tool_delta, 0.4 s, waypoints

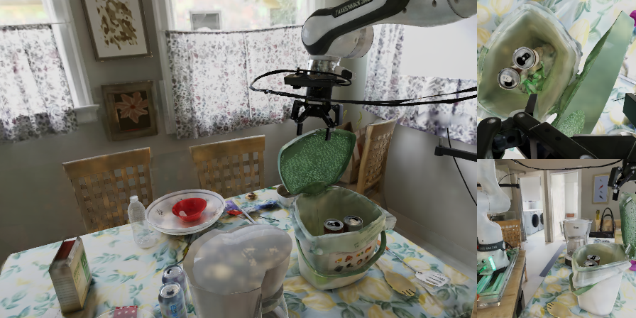R 200 286 854, -14 98 -14, -77 -2 64, 88. Camera 710, -2 37 93, 100 7 0

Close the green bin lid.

R486505508500494503501
